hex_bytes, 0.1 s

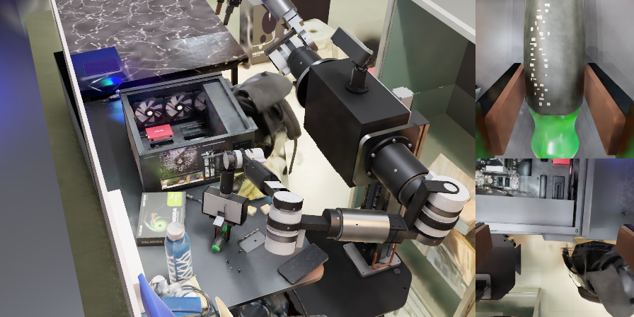R -57 889 1780, -28 96 -10, -37 -1 93, 74. L -51 1366 1162, -8 98 -19, -92 0 40, 32. Camera 1392, 0 66 75, 100 0 0

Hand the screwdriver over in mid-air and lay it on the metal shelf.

800800800800800800000800800800800800800FFF
